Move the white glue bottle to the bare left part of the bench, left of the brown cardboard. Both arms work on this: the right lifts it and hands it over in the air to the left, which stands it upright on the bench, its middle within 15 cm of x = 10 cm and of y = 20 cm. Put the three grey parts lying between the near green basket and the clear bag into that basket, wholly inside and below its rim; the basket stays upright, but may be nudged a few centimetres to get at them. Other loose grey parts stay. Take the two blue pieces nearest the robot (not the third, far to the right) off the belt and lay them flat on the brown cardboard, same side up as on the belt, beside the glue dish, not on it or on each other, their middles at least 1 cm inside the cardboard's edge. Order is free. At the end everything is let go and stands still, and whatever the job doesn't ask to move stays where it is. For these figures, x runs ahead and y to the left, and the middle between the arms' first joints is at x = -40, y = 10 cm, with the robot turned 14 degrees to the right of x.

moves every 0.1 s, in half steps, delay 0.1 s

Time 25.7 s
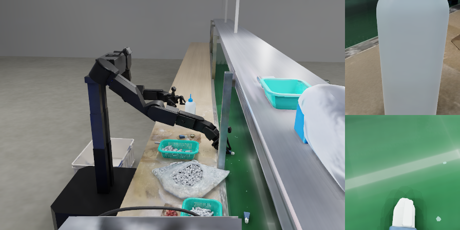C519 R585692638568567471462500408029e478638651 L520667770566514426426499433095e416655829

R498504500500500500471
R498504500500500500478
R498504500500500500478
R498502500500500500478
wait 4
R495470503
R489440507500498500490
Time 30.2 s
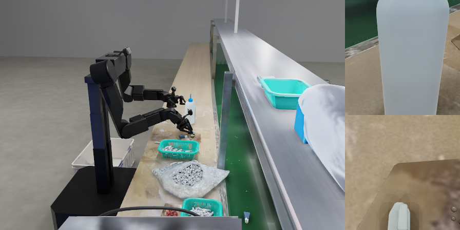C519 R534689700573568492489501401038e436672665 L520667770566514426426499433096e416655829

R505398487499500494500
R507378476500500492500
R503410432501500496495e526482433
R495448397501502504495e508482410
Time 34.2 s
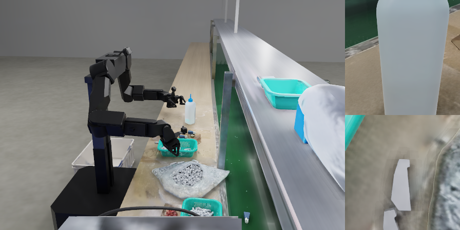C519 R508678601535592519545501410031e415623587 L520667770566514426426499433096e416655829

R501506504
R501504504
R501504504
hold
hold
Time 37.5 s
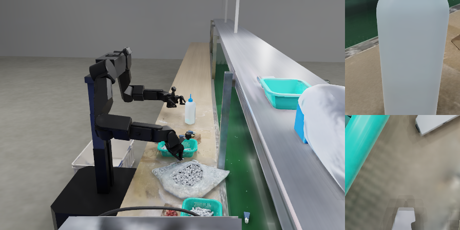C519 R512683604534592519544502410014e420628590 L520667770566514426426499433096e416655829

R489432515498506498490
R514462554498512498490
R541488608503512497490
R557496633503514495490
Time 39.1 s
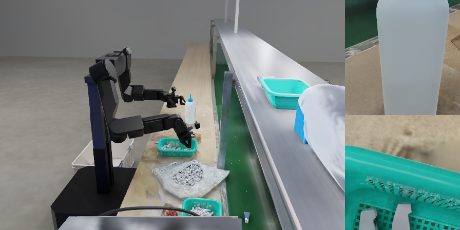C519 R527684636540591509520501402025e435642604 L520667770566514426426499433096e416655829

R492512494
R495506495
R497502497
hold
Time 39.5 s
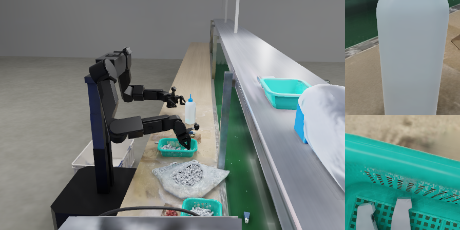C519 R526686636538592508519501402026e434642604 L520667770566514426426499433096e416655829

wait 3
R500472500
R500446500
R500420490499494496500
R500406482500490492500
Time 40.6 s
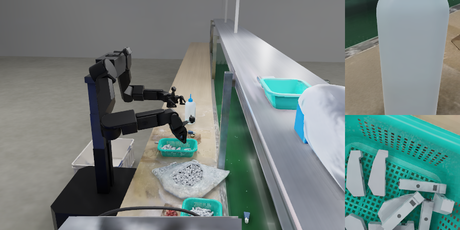C519 R516672623537591516540500408026e424626591 L520667770566514426426499433096e416655829

R425510388499470504505
R429502379498472502505
R442502390497478503500
R455510408497484503500
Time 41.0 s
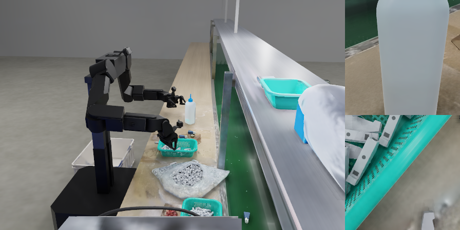C519 R503673606531592525561501421030e415614583 L520667770566514426426499433096e416655829

R479522451500492500500
R495530477
R503526493
R505522505
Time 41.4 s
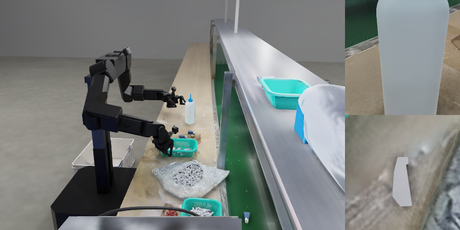C519 R499677596530592525565500424030e413610582 L520667770566514426426499433096e416655829

R503512505
R503504503
hold
hold
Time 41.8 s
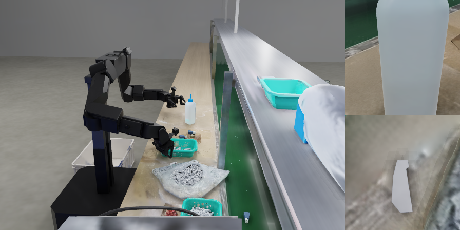C519 R499678597530592526565500424030e414613583 L520667770566514426426499433096e416655829

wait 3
R513520513500494500500
R526536525500490500500
R536544533504494499500
R535544527
R521534510
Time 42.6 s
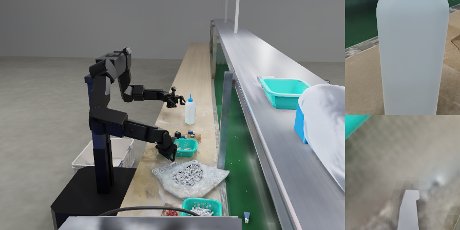C519 R503687601528592527569501427030e418618585 L520667770566514426426499433096e416655829

R515518505
R512504499
R512500499
R509496502
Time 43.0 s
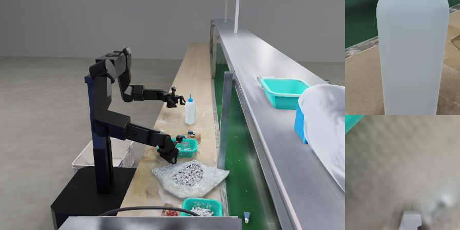C519 R504692602528592527568501427030e421622587 L520667770566514426426499433096e416655829

R509494502
R507494503
R509492502
R509492502500500498470
R507494503500500498470
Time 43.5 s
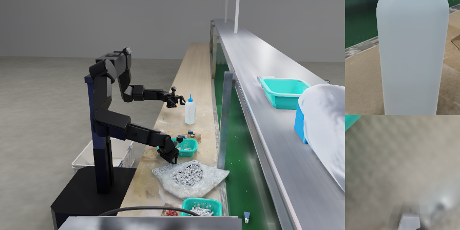C519 R505692602528592527568501427024e421622587 L520667770566514426426499433096e416655829

R503496503500500498484
R502498502500500500487
R500498502500498500487
R502498502500500498487
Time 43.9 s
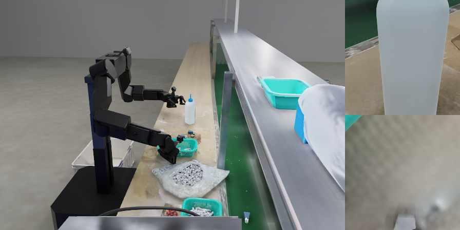C519 R505691602528592527568501427014e421622587 L520667770566514426426499433096e416655829

hold
hold
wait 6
R490474492
R482446484
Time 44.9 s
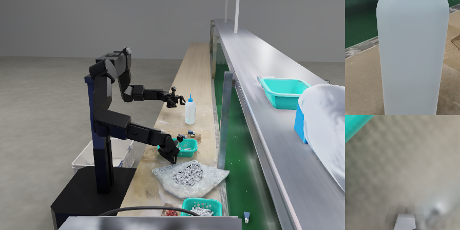C519 R505691603529592527569500427014e421621587 L520667770566514426426499433096e416655829

R474420475
R473408469
R494434510500504500490
R514464546500508500490
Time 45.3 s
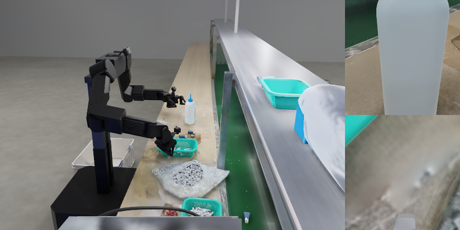C519 R502676599528592526567500426014e416614584 L520667770566514426426499433096e416655829

R539490602506510499490
R552496632505510497490
R560496648507510496490
R564490646505508495490
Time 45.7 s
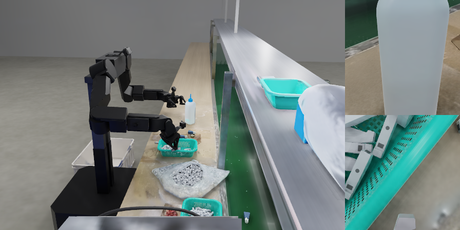C519 R510675617531593521555501417014e421621587 L520667770566514426426499433096e416655829

R563488633503510495490
R558492628503510497490
R540520596503506497490
R527546566
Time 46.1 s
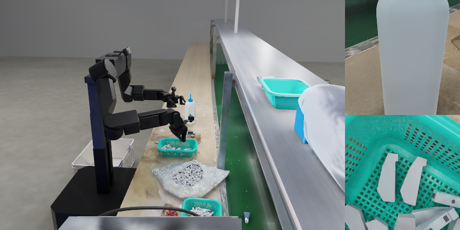C519 R520675638534592519548500412014e431632595 L520667770566514426426499433096e416655829

R509564521
R500572498
R492556492501504506490
R489534496502504508490
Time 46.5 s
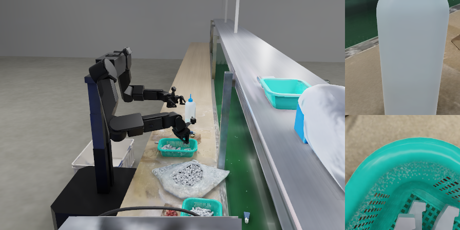C519 R523683643536591519548499412014e435637600 L520667770566514426426499433096e416655829

R496514499501502504514
R498508502500500502514
R498508500500500502512
R498508500
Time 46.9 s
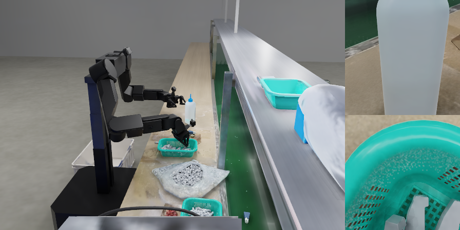C519 R523685643535592519547500412025e434637600 L520667770566514426426499433096e416655829

R498508500
R498506500
R498504500
hold
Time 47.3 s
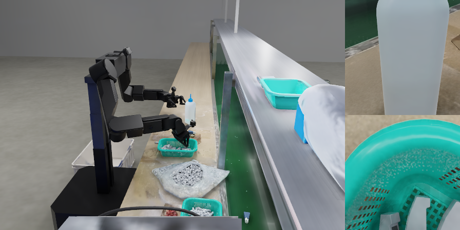C519 R523686643535592519547501412026e435638601 L520667770566514426426499433096e416655829

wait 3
R498470500
R498440500
R509418494503506497500
R519412477501516496500
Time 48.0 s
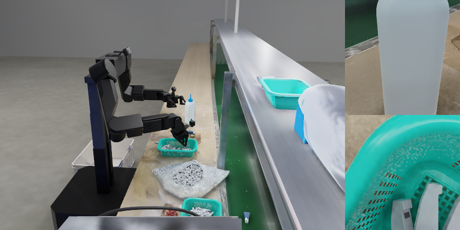C519 R520682644530594519546504411026e435637600 L520667770566514426426499433096e416655829

R527428455503538497500
R523452450506554501500e508478488
R519472447510558506506e512480491
R519476440506556507506
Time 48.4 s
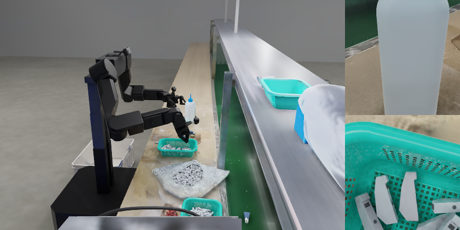C519 R523675634532594512515508401027e435635599 L520667770566514426426499433096e416655829

R523478437508560506506
R526482435508564508500
R531478438508562506500e539472499
R531478438508562506500e544460496
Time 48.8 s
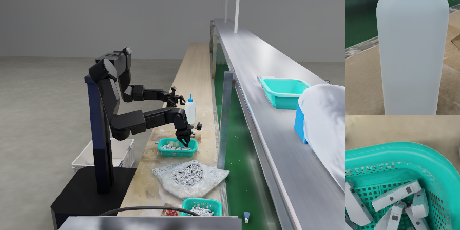C519 R525675623526596504470512405033e439634600 L520667770566514426426499433096e416655829

R522484435504556509505
R517496441504556509505
R517512465503534505500
R522518489502510500500e523482503
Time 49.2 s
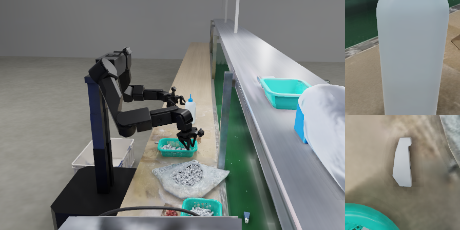C519 R528675611519598498433512427038e446630601 L520667770566514426426499433096e416655829

R517516492e515476495
R510502479
R508490480
R505488487
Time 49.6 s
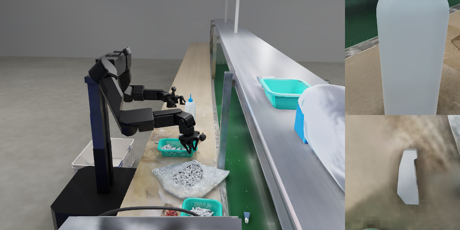C519 R530680611519598499433512427038e448629601 L520667770566514426426499433096e416655829

R504488489
R506488488
R504488489
R504488489
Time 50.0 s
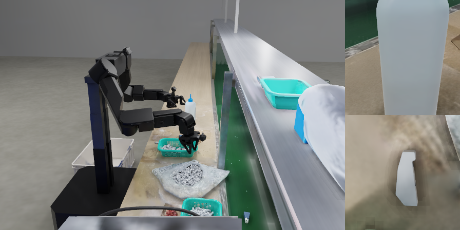C519 R530679611519598499433512427038e448629601 L520667770566514426426499433096e416655829

R503490495
R504492501
R502496502
R502498502
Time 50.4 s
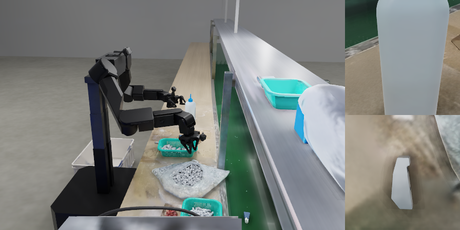C519 R530678610519598498432512427038e449628602 L520667770566514426426499433096e416655829

hold
R517516492508508506500
R532534480515514513500
R533554482511514514500
R523568493507510511500
R506560499504506507500e523504519
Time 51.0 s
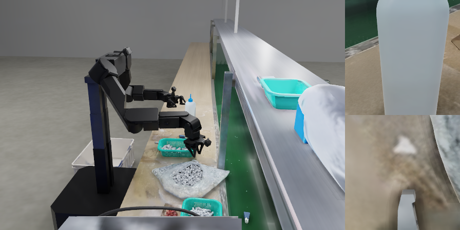C519 R536684606514599503428512432038e455627605 L520667770566514426426499433096e416655829

R498542502503504505500e512500510
R499518496
R502512500
R501510504
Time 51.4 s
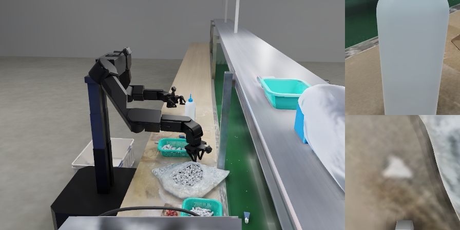C519 R536690605512599504426512434038e457627607 L520667770566514426426499433096e416655829

R502506508
R503504512
R503504512
R502504510502500500462
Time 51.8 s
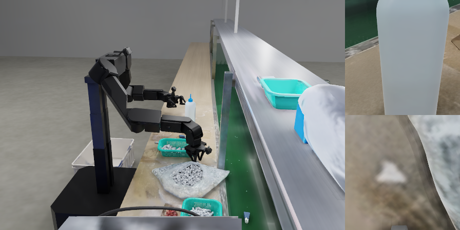C519 R536691605512599504425512434038e457628607 L520667770566514426426499433096e416655829

R501502504500500500462
R500502500500500500477
R498502498500500500489
R498502498500500500489
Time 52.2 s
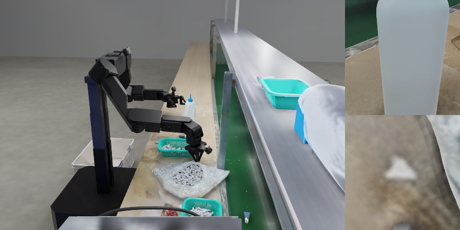C519 R536691606512599505426512434012e457628607 L520667770566514426426499433096e416655829

R498502498500500500489
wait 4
R496470499
R493440497
R491412498
R493396497495498495490
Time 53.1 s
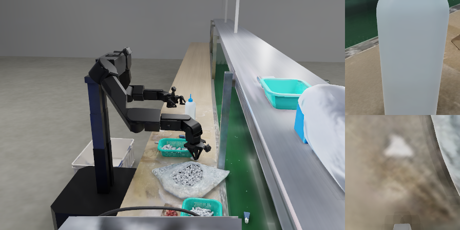C519 R534686607510599507425512435012e456626606 L520667770566514426426499433096e416655829

R493422541483484487490
R489456578472472484490e490480482
R475490625470462486490e500494498
R467502635469460489490
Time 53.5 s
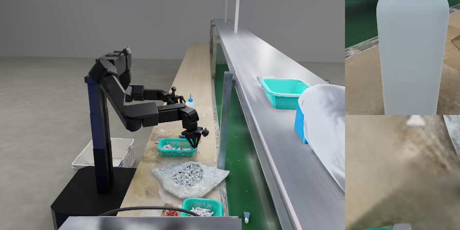C519 R532673614517598494431508428012e454622601 L520667770566514426426499433096e416655829

R477522606479470488490
R478556585488476494490
R481576543494488501490
R485574516
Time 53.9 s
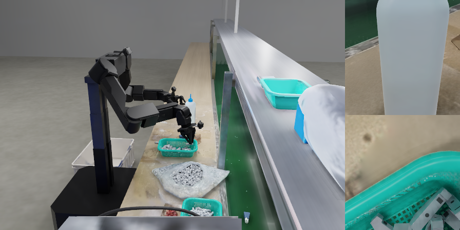C519 R529678631527595484445501417012e455625604 L520667770566514426426499433096e416655829

R494542501
R494518499
R498504500502502502516
R500502500502502500516
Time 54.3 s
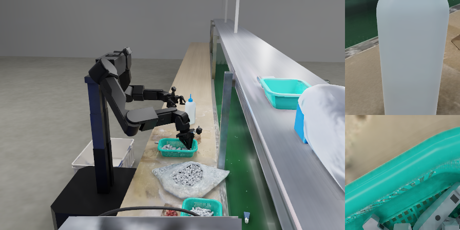C519 R527685633526595483446499416014e454630606 L520667770566514426426499433096e416655829

R498502500502502500513
R497504503
R497506503
R497504503
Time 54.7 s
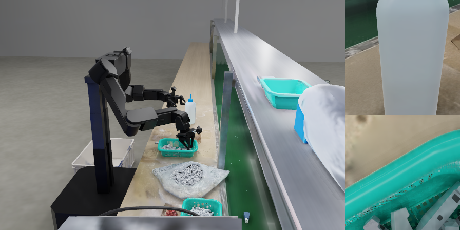C519 R528685632526595483446500416026e454630606 L520667770566514426426499433096e416655829

hold
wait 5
R500472500
R500442500
R495412495496486491500
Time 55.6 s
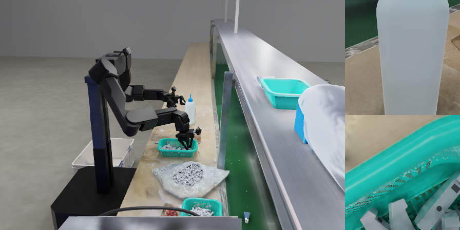C519 R526685634523596485444500417026e453629605 L520667770566514426426499433096e416655829

R486396485492474483500
R452420480491458479500
R436440488490444474500
R413458495493442477500
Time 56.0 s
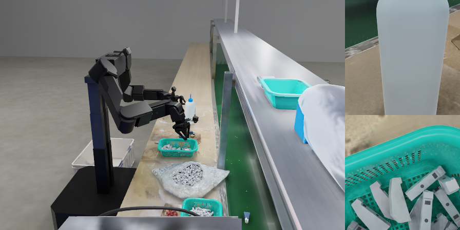C519 R520668632540591490470503405026e443619594 L520667770566514426426499433096e416655829

R412460493493444479500
R435458492494456483500
R450466487495470487500
R477482497498484492500
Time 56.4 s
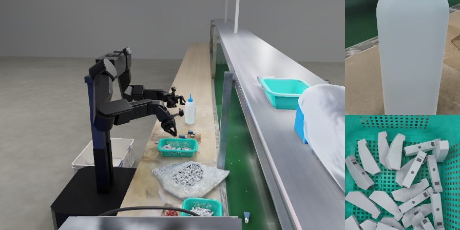C519 R507662631552585503503502400026e425612585 L520667770566514426426499433096e416655829

R487492497
R500494498
R500494498
R500494498
R500494498
R500494500
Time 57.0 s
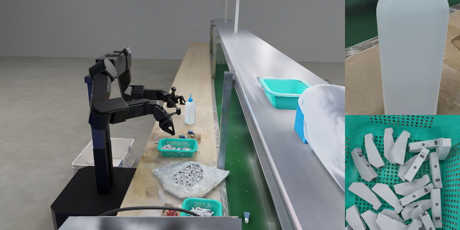C519 R505662631553585504505501400026e421610583 L520667770566514426426499433096e416655829

R500496498
R502496498
R501496496
R501498496
hold
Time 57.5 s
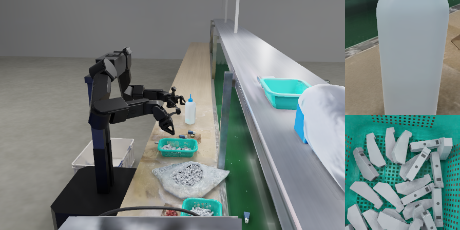C519 R505662631553585504505501400026e421609583 L520667770566514426426499433096e416655829

hold
hold
hold
hold
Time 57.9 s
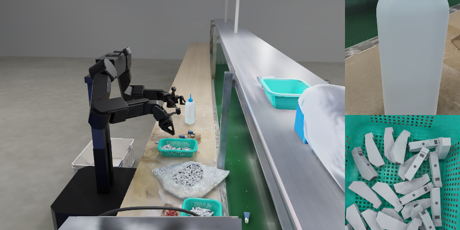C519 R505662631553585504505501400026e421609583 L520667770566514426426499433096e416655829

hold
hold
hold
hold
